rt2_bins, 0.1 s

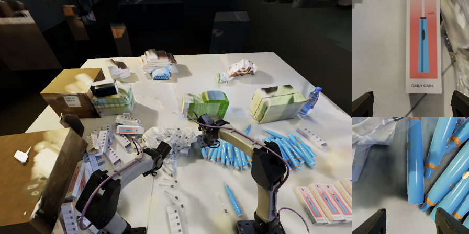R 407 -120 129, 31 4 -95, 14 -99 0, 41. L 305 211 104, 40 35 -85, 61 -79 -4, 65. Camera -98 61 882, 70 -2 -71, -5 -100 -2

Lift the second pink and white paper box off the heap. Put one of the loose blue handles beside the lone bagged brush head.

0 131 129 128 128 128 128 140 130 129 128 128 128 129 69
